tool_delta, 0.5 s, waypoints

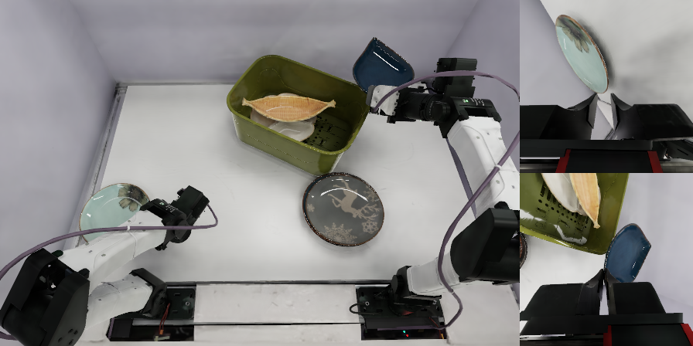R 323 599 548, -47 58 67, 10 -72 69, 5. L -305 795 271, -57 73 37, 62 68 -40, 28. Camera 854, 0 87 49, 100 0 0

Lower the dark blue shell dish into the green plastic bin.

R564462565523517486495 L500500500500500500501
